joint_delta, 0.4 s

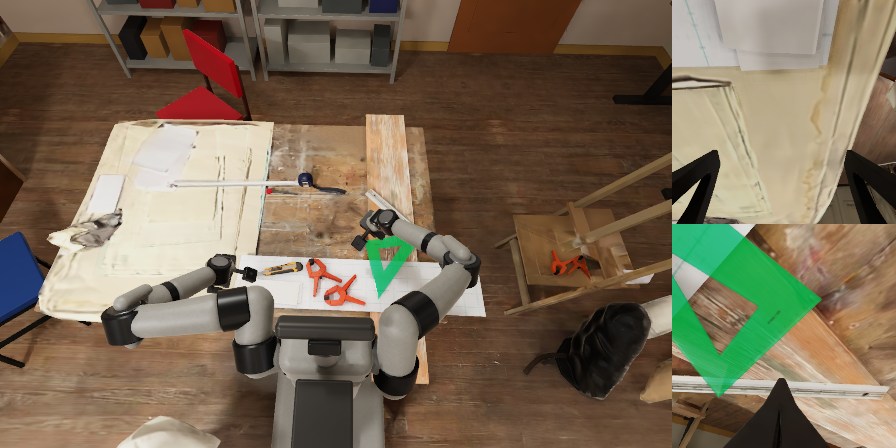R joints -63 39 -77 -88 -36 2 -64, 503 -159 107, 22 -17 -96, 66 75 2, 0. L joints -39 95 -66 -135 -23 37 -58, 290 372 118, 0 26 -96, -100 2 0, 90. Camera -192 -17 1304, 52 1 -86, 3 -100 1

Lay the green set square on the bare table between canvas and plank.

R524547477614515285610500 L500500500500500500500501
